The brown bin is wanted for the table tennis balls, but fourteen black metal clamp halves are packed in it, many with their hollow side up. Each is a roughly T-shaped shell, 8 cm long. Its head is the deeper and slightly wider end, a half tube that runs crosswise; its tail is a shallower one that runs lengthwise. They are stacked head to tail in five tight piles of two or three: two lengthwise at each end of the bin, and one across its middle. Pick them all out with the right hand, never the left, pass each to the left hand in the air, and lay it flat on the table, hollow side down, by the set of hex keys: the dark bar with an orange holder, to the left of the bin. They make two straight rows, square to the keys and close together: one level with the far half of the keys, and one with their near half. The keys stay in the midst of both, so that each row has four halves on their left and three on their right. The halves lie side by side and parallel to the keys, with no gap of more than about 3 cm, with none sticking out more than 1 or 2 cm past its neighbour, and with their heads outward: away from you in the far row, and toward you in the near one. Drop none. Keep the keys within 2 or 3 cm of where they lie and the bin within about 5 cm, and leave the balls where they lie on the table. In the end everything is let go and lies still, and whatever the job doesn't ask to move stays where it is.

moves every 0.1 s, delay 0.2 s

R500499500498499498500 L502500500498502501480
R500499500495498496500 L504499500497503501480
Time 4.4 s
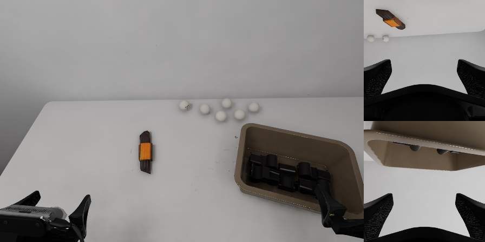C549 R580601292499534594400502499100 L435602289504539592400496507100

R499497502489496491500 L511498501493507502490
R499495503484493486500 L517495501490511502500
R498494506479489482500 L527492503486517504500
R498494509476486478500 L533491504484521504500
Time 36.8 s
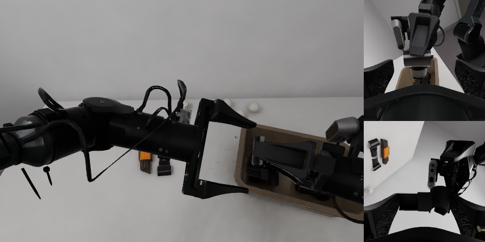C549 R530571295414520547461415464080 L524567290597523488479543412093

R499497500 L503485504505500496500
L502485503505500496500
L502485503504500496500
L502485503504500496500
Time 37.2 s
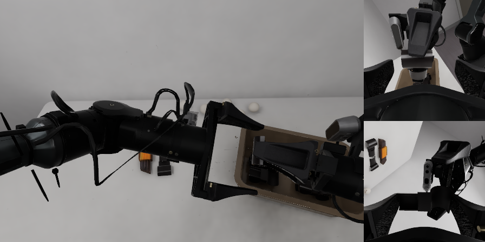C549 R529570294413519547462416463080 L527568290597523489480543412093

L501487502503500497500
L500491500502500498500
L499495499
L499496499
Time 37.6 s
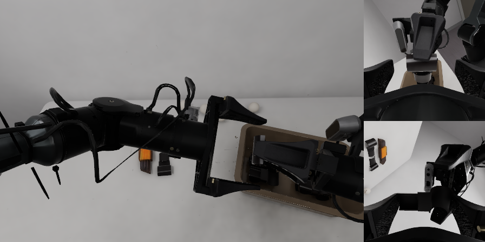C549 R529570295413519547462415463080 L527566291597522490481546413093

L499496499
L499497499
L500498499
hold
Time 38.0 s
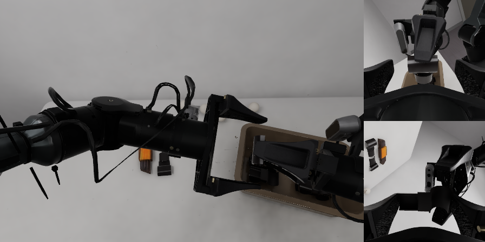C549 R529570295413518546462415463080 L527565291597521490481547414093

hold
hold
L500500500500500500460
L500500500500500500460
L500500500500500500460
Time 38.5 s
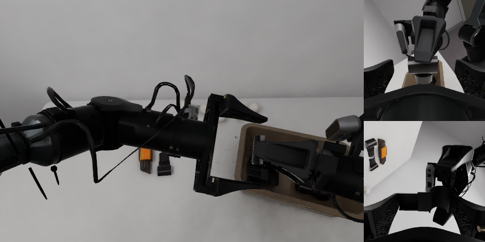C549 R529570295413518546462415463080 L527565291597521490481547414086

L500500500500500500476
L500500500500500500489
L500500499500500500493
L500500499500500500493
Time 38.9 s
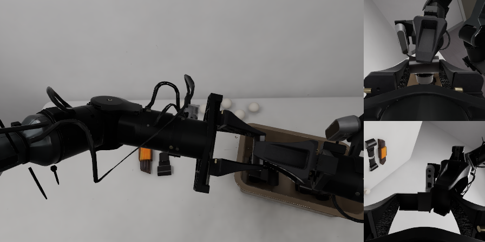C549 R529570294413519546462415463080 L527564291597521490481547414042

L500500499500500500493
R501500500500500500520
R501500500500500500520
R500500499500500500513
hold
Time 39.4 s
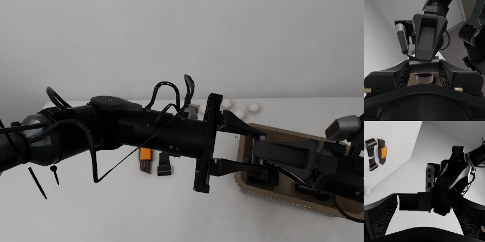C549 R529570294413518546462415463092 L527564291597521490481547414042

hold
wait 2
R503500499 L493503504
R506500499501500500500 L487504507
R512503496498501499500 L484523502500504509490
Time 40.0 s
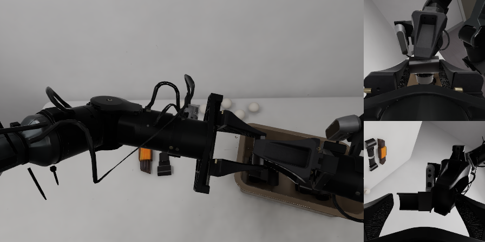C549 R529569295413518547462415463099 L527564291597521490481547414042

R517507493496500497500 L484543497501508519490
R512523490485497492500 L483563491502512529490
R504536489477494488500 L481575490502513535490
R502544491472494484500 L476577496505512538490
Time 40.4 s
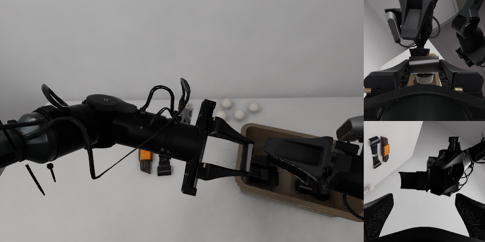C549 R534570294415521548460415466099 L523572290594531485472546416042

R505547493470495482500 L471576502508510539490
R511549496471498479500 L466571511511509539490
R514550498472500477500 L463567517514508538490
R519549500475502475500 L460560527517508537490
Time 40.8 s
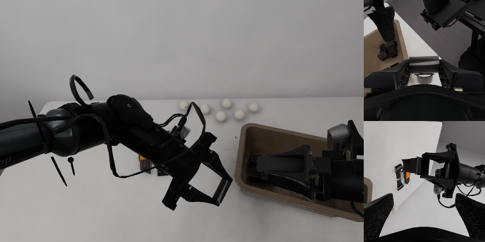C549 R535582291417546532448415488099 L515595287571566476443534425042

R523548503477503473500 L459554533520508535490
R528546507480505471500 L461549542523509533490
R531545511483506469500 L464547548525510531490
R534542519488507467500 L471541554528513528490
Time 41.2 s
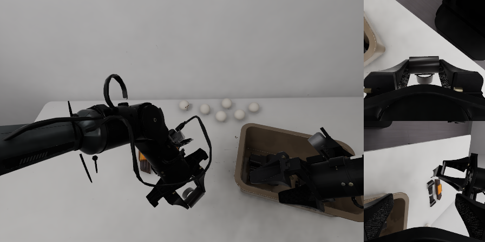C549 R540597290433573514428432511099 L502613293535592484423518438042

R535538526492507466500 L477536556529516525490
R533534536499507465500 L488528558530519521490
R530530544504507465500 L497523558530522518490
R522523547509506470500 L509517552527524513490
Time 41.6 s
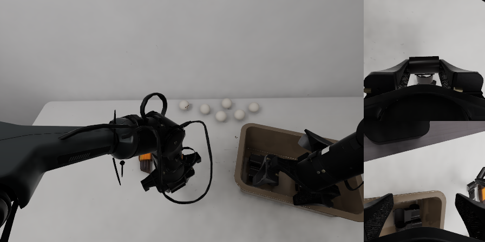C549 R549611295464593503410465525099 L492627307504600508410507456042

R515517548512505476500 L517514546524524510490
R507511538511503484500 L518509534518519506490
R503507529509501489500 L516506524513514504490
R500504517505500494500 L511504514507508501490
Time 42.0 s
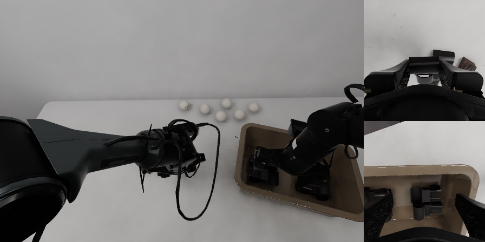C549 R556618307494599509405492530099 L492632321494594533402501479042

R500502510503499497500 L507503509504504500490
R500502506 L505502506502502499490
R499502504 L504502505
R499501504 L504502504
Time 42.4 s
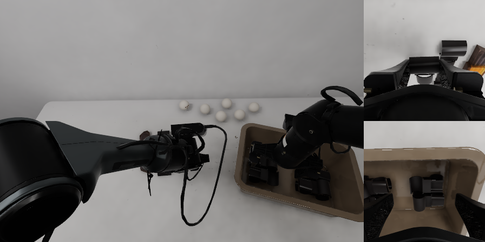C549 R557619313504599515405499531099 L495633326495590543400499491042

R499501504 L504502504
R499501503 L504502504
R500501502 L502501503
hold
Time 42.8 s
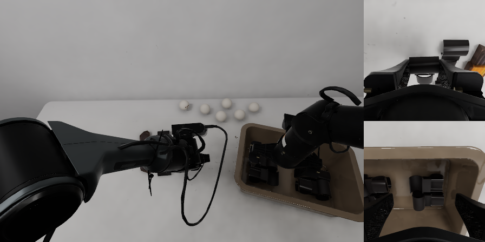C549 R557619313504599516405499530099 L496634326496590544400500492042

hold
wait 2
R500507501500500500494 L500504500500500500507
R501513503500500500494 L500507501
R502530506 L500515500
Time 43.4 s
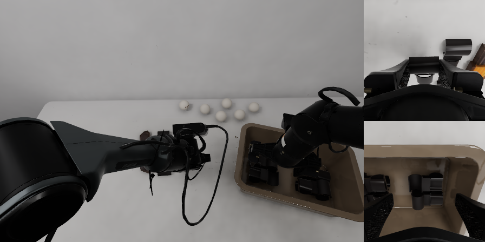C549 R557620314504599517404499529099 L496634327497590544400500492042

R503543507 L500521500
R504544507 L499521499
R504538506 L497519497
R503526504 L497515496
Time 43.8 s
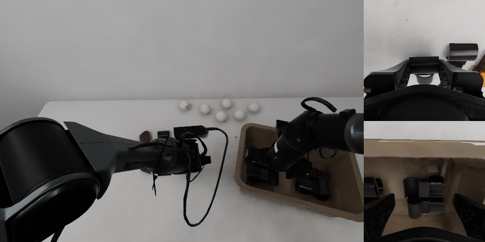C549 R556630316504599517404499528094 L497638328497589545400501492042

R503519502 L497513496
R503510500 L497509496
R502506499 L497507496
R502502498 L497506495
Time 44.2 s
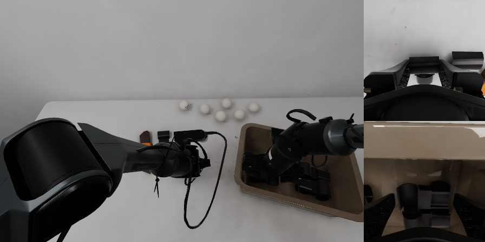C549 R557638318504598517404499528094 L497642328497589545400501492042

R502502498 L496506495
R502502498 L496506495
R502502498 L497506495
R502501498 L497505495
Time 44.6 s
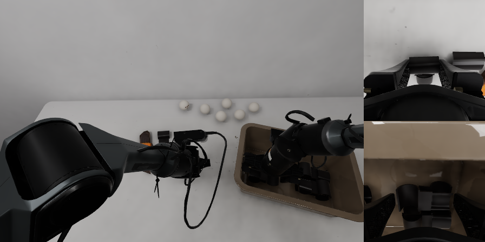C549 R557639318504598517404499528094 L497642328497589546400501492042

R501501498 L497504496
L497504496
L497503497
L498503497
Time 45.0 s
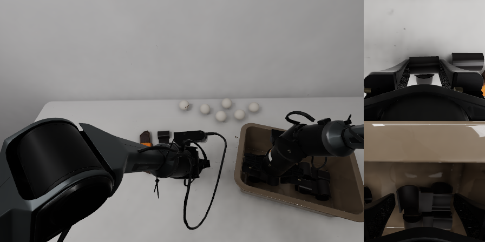C549 R557639318504598517404499529094 L497643328497589545400501492042

L498503497
L498503497
R500500500500500500477 L498503497499500501514
R500500500500500500477 L498503497499500501508
R501500500500500500489
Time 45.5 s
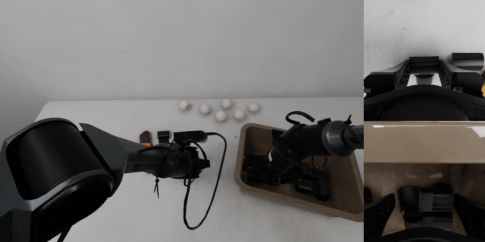C549 R557639318504598517404499529094 L497643328497589545400501492042

R501500500500500500491
R501500499500499500491
R501500500500499500491
hold
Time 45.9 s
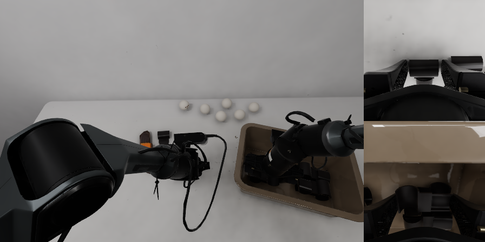C549 R557639318504598517404499529080 L497644327497590545400500493051

R500495499 L500497500
R500489498 L500495499
R500472495 L500483493
R498456493 L501472488
R492443479497499506490 L491467478494491498500
R485437468494499513490 L484464472488484496500
R472442456493495525490 L481472465481478493540
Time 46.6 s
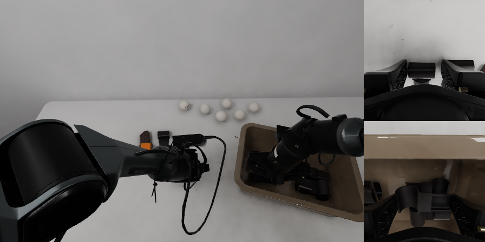C549 R558631316504599517404499529080 L496641323496591542400500490051

R462449451493493534490 L482480462477475491540
R455452455498490538490 L492482461475476488528
R452451461503489540490 L501480460474477485509
R453449472510489539490 L513474461474480480500
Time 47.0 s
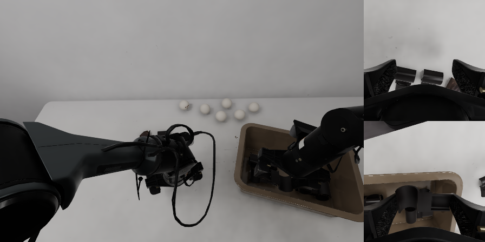C549 R550613302477597509407475527080 L490635310494598519406501465088

R455447479515489538490 L521469463475482477500
R461446488521492536490 L530460468477484473500
R467445493525495535490 L536454473479485471500
R476444500529499532490 L540446480482487468500
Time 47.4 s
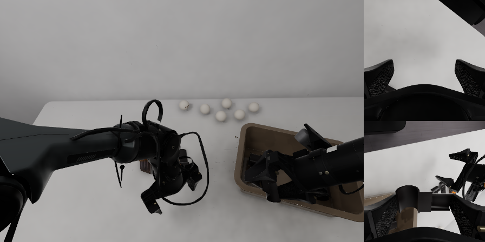C549 R538600294442580513421441517080 L492631298510599492418503443093

R482443504531501530490 L541440486484488466500
R491445507531504526490 L540432494487488464500
R497447508530506522490 L539427500489489462500
R501458506524506516490 L535421508493489461500
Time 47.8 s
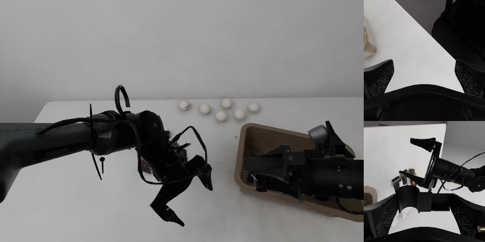C549 R530583293417545533450414492080 L506615289548583472435513425093

R501467503518505511490 L530416513496489460500
R500478500511502507490 L522418516499489463500
R499485499507500504490 L516422517502490466500
R498489499505499502490 L515437514503493473500
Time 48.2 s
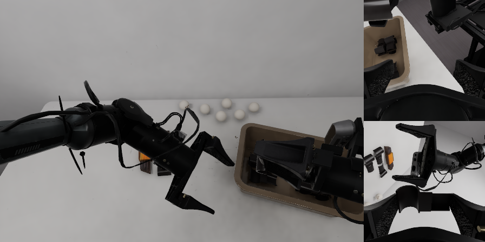C549 R531573295415523548462411476080 L517593291581553474456525414093

R497490498504498502490 L516449510504495478500
R497491498503498502490 L522467504505497486500
R497491498503498502490 L528478500505499491500
R497492498503498502490 L528487497505500495500
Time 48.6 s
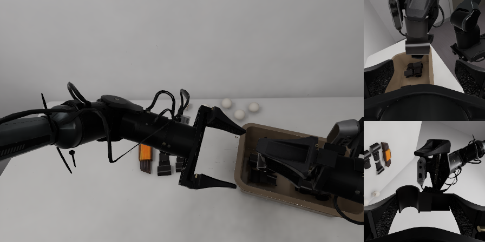C549 R531572296416521549463411474080 L523577296594529483474533409093

R498493498502499501490 L525493498504500497500
R499495499 L515493500504500497500
R499497500 L508491501505500497500
L503489502505501497500
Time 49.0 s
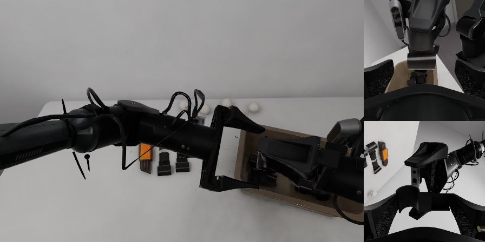C549 R530571295415519549465411472080 L531576295596525484476535409093

L502489502505501498500
L502489501504501498500
L501489501504501498500
L501492500504501498500
